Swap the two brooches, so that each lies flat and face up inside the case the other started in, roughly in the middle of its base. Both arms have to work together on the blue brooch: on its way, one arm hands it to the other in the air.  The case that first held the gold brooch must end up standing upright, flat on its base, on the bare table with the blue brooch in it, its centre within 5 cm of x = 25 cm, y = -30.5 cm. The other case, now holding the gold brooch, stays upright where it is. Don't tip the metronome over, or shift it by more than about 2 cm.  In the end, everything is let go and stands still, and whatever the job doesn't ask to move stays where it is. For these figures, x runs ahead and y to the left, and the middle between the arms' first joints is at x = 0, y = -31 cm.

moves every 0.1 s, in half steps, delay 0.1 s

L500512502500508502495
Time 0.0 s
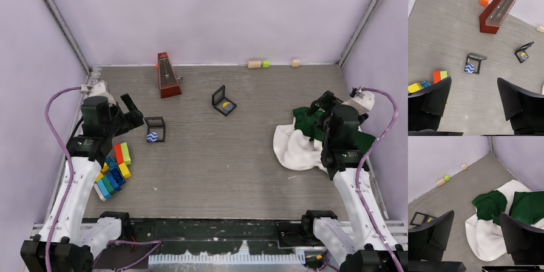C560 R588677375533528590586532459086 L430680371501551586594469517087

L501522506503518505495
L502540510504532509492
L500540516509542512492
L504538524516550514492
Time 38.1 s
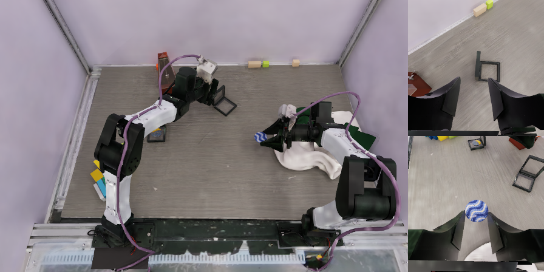C560 R540704365406527521523502597042 L498704420555540573579504438052

L513496503496512507500
L506496492498510507500
L505492495499508504500
L505488497501506504500
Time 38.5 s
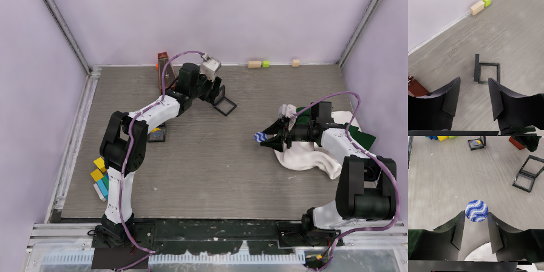C560 R540704365406527521523502597042 L499705421557543570577503436052

L506486499501506504500
L504486499501506504500
L504488499
L503496497
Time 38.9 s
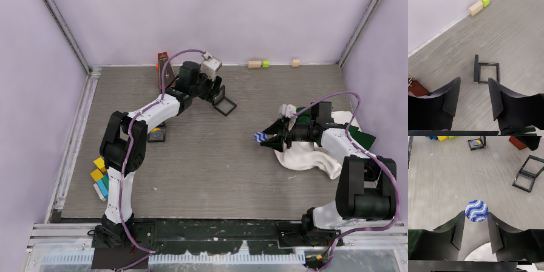C560 R540704365406527521523502597042 L500704421557544569575505434052

hold
hold
hold
hold
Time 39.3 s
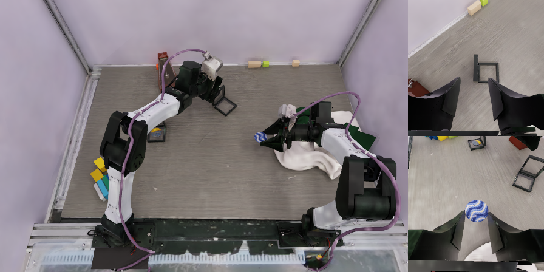C560 R540704365406527521523502597042 L500704421558545568574505433052

hold
L503512505500502498500
L506526509500504498500
L510540514
L514546521501504498500
L510530522
L510518524505502497500
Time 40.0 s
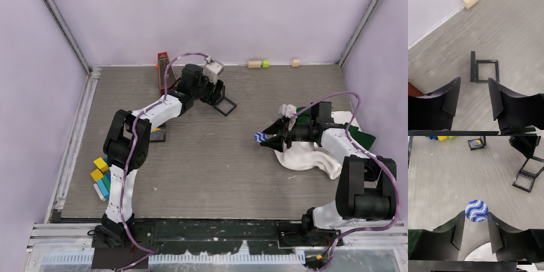C560 R540704365406527521523502597042 L501711421559547565573503432052

L511504528509500496500
L514498530511500495500
L510500524509500496500
L509504520507500496500
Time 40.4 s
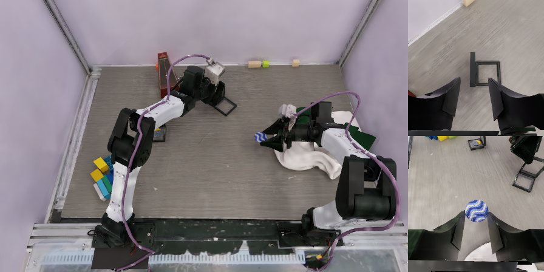C560 R540704365406527521523502597042 L503715423559547565573503431052

L509504520507500496500
L510502522507500496500
L511504520507500496500
L511506520505500497500
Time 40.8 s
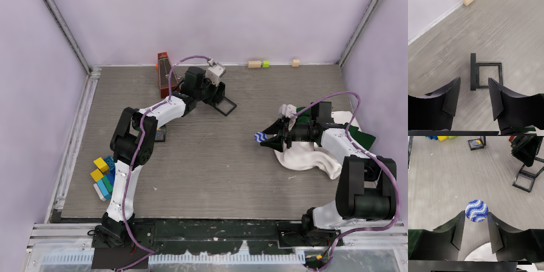C560 R540704365406527521523502597042 L503717425560547565573503431052

L510502516505500497500
L508496515505500497500
L505494511505500497500
L505490511507500496500
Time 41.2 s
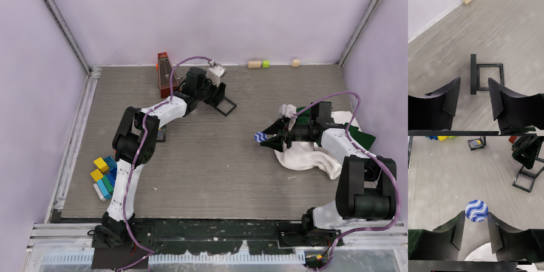C560 R540704365406527521523502597042 L504719426560547565573503431052

L505492511507500496500
L505492511505500497500
L504494507
L501498506
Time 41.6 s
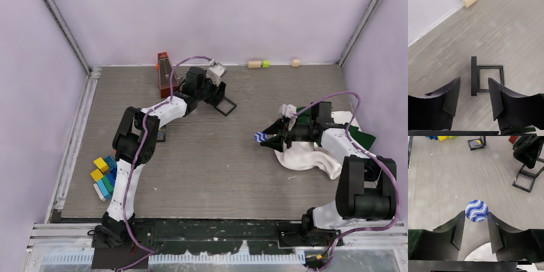C560 R540704365406527521523502597042 L504718426560545566573504431052

hold
hold
hold
hold
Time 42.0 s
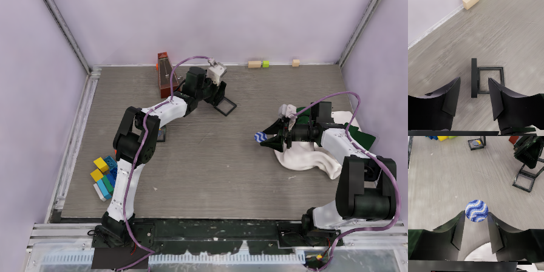C560 R540704365406527521523502597042 L505717427560544566573504431052

L498500500502498501495
L498500500503498503495
L498500500503498503490
L498502499503498505490
L498504499503498505490
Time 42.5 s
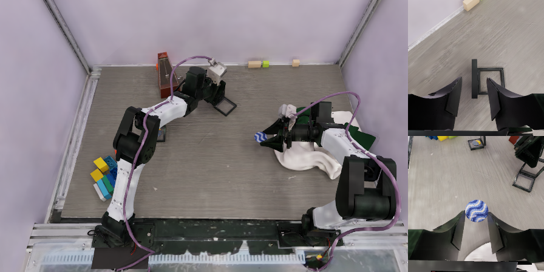C560 R540704365406527521523502597042 L505717427560544567573505431043

L498504499501498504490
L497504497500498502490
L495504497499498502490
L497504497499500502490
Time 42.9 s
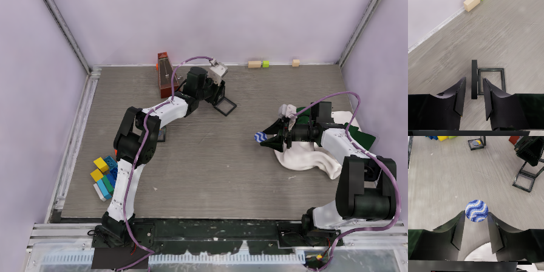C560 R540704365406527521523502597042 L505717427559544568573507432029

L497504497498500500490
L499504496498500500490
L499504496498500500490
L499504496498500500492
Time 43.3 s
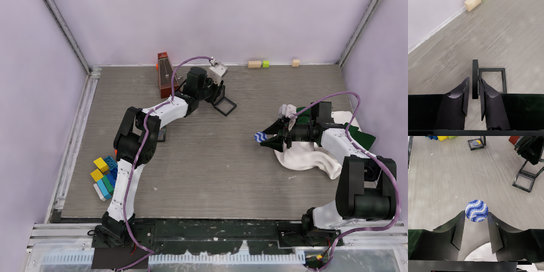C560 R540704365406527521523502597042 L505717427559544568573507432015

L499502496498500500494
L500502498498500500495
L500502498498500500495
L498502499498500500495
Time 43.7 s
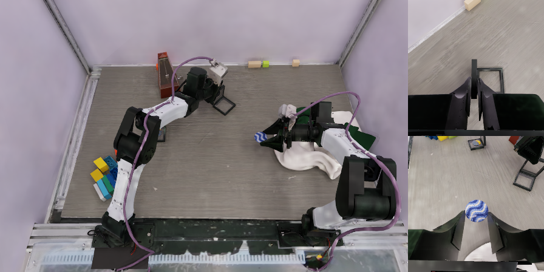C560 R540704365406527521523502597042 L505717427559544568573507432010

L498502499498500500505
hold
L496500499495500495500
L494500501489500490500
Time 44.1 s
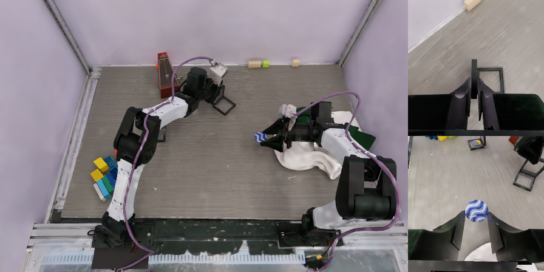C560 R540704365406527521523502597042 L505717427559544568573507432010

L489498507481500480500
L490496509474502471500
L482490511466502463500
L479482514462500458500
L477446491471500466500
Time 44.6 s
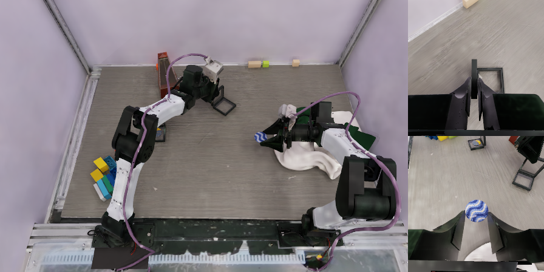C560 R540704365406527521523502597042 L503717427563545563573493432010

L480412464479500474500
L485408434489502482500
L486398413496504484500
L487400417505504486500
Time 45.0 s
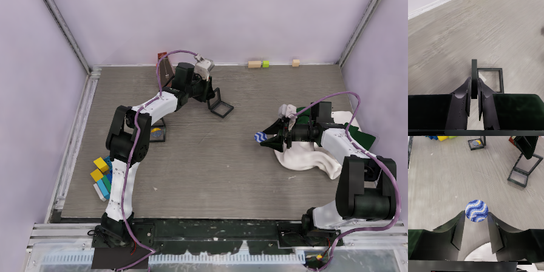C560 R540704365406527521523502597042 L499715422566548558573478435010

L492422420507502488500
L494450419506502490500
L498466418506502490500
L499462422508502490500
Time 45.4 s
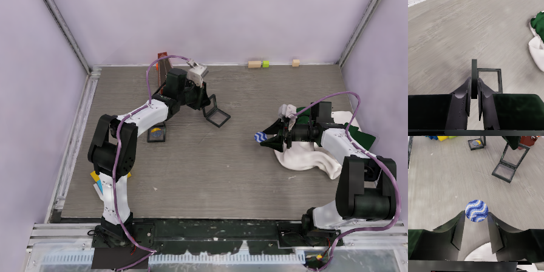C560 R540704365406527521523502597042 L495710407567549556572476435010

L498452426514500488500
L495446433515498488500
L497446433515498488500
L497450433515498488500
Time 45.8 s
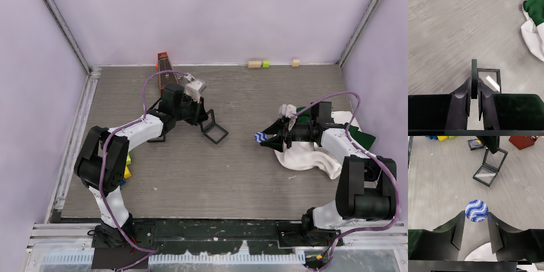C560 R540704365406527521523502597042 L493711392568550554571475434010

L495458433514498488500
L495462431512498489500
L495464431512498489500
L495464433512498489500
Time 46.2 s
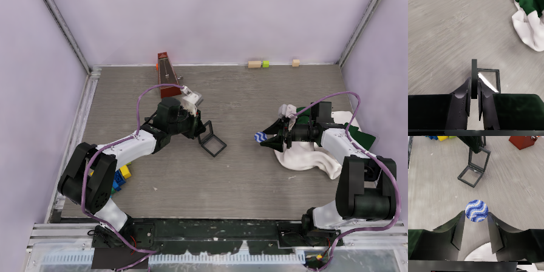C560 R540704365406527521523502597042 L490710378568549554570475433010

L495474431512498491500
L495482431512496491500
L494488437510496491500
L501502463513496495500
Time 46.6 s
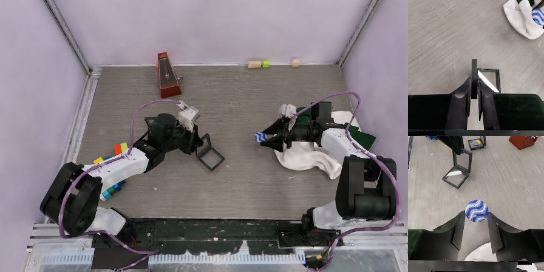C560 R540704365406527521523502597042 L488711364569548554569477432010

L506508490516496496500
L510512508516494498500
L509512512516496498500
L512510514514496498500
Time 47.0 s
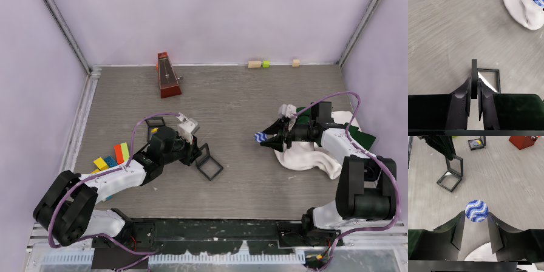C560 R540704365406527521523502597042 L488715358568547556570480432010

L510500516514498497500
L514494513520498505500
L517492508526498512500
L517494504530500519500
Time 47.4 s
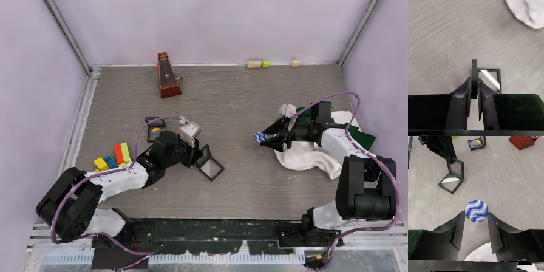C560 R540704365406527521523502597042 L489717358567546558571483431010

L513496503531498523500
L508498506531496525500
L502498510526494520500
L497498513519494512500
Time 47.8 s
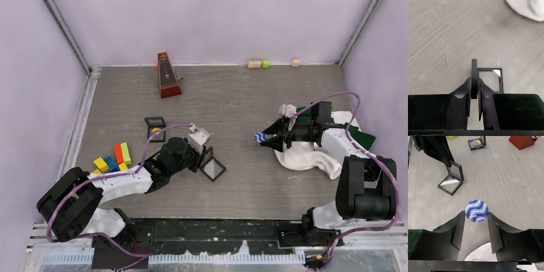C560 R540704365406527521523502597042 L492717356564546562570499428010

L494498516512494507500
L496498516509494504500
L497498513507496502500
L501498512
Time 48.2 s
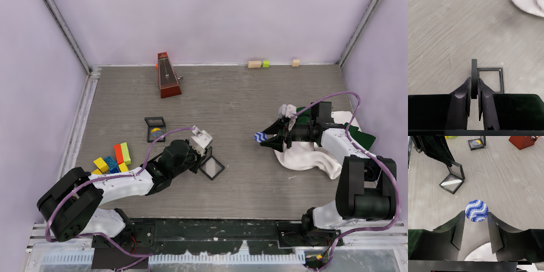C560 R540704365406527521523502597042 L492717357561545565571506429010

L502498510
L501498506
L501498504
hold
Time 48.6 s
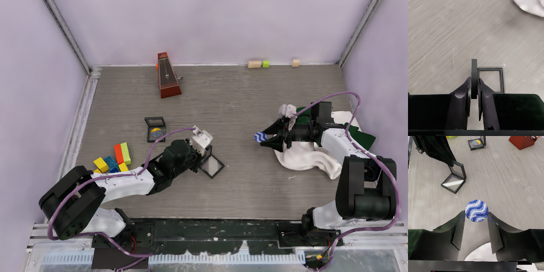C560 R540704365406527521523502597042 L492717358560544566571508430010

hold
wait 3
L502498500500500498526
L502498500500500498526
L502498500500500498520
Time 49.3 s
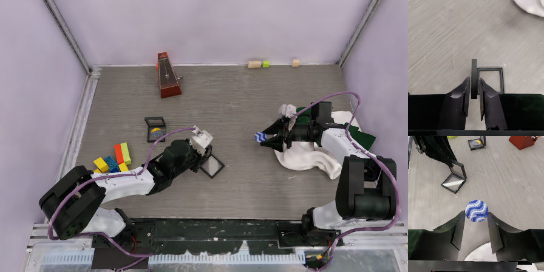C560 R540704365406527521523502597042 L492717358560544566571508430025

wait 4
L494476491
L488454485
R477508491 L463428468500504498500
R454518483500498500500 L443408455501508496500
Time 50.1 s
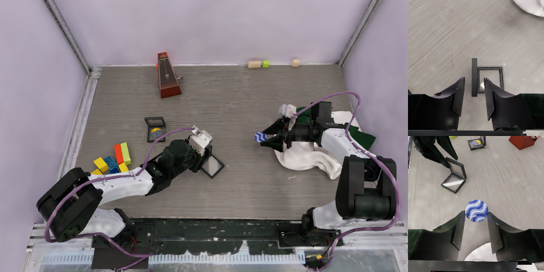C560 R540704365406527521523502597042 L491715357560544566571508430035

R418534471500496500500 L412424469498524492500
R396538473504496499500 L384462488494536493500
R384540480508500498500 L366504501489548499500
R380536489510504499500 L378530483487564499500
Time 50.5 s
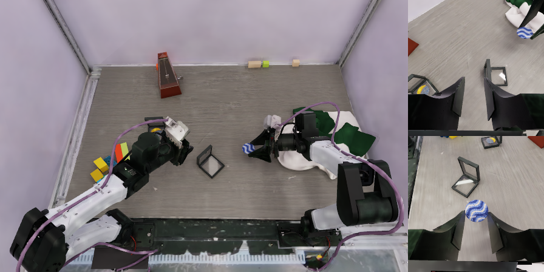C560 R527711355405528513515507599042 L475699359565534568571506429035

R384530498513508503500 L408528463486576493500
R389530503511512503500 L430508460492580485500
R414518511512516505500 L460486463498572482500
R431506520512516505500 L476478461503562479500
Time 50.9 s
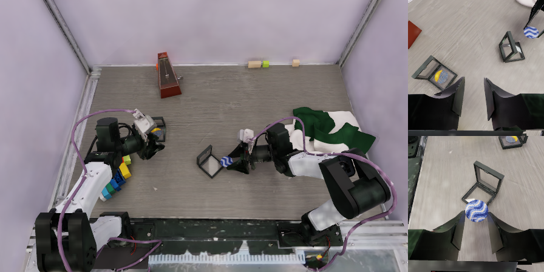C560 R509720348405531507509506599042 L453704362576539551556500417035

R462492528512516507500 L501480454501546481500
R480490528510514506500 L513484453500532484500
R492488525510512506500 L520484458498520486500
R495490520507510504500 L517482469497514486500
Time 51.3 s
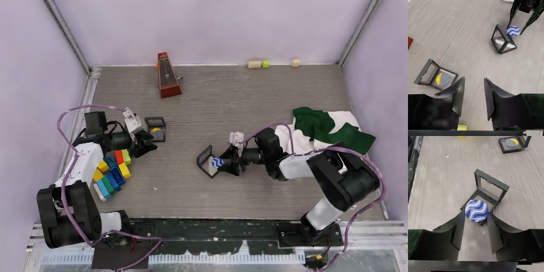C560 R503721349405530511512504599042 L449704361586536537539500408035

R494492516505508505500 L513482476497510488500
R495496514505508503500 L511482479495508489500
R496496509505506503500 L508484483493504489500
R497498505 L507490486494502491500
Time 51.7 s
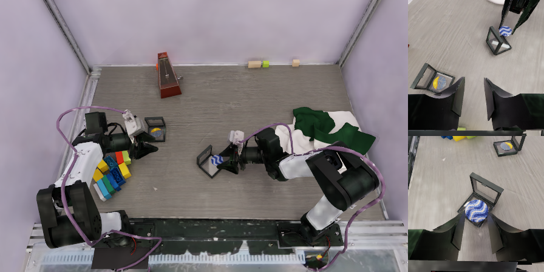C560 R502720350405528514515502599042 L451702358588533533535500406035

L504496491495500495500
L500498494
hold
hold
